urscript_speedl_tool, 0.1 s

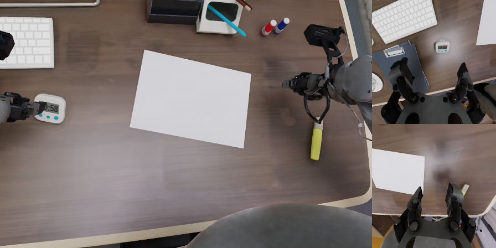R 421 712 271, -10 95 29, 99 10 1, 60. L -186 667 189, 9 90 42, 98 -1 -20, 110. Camera 850, 21 95 22, 98 -21 0

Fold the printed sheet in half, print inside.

speedl(in_tool([-0.054, -0.041, 0.040, -0.10, -0.38, 0.20]), a=5) # right
rq_move(149) # right
speedl(in_tool([-0.025, 0.045, 0.101, 0.05, -0.34, -0.01]), a=5) # left
rq_move(30) # left
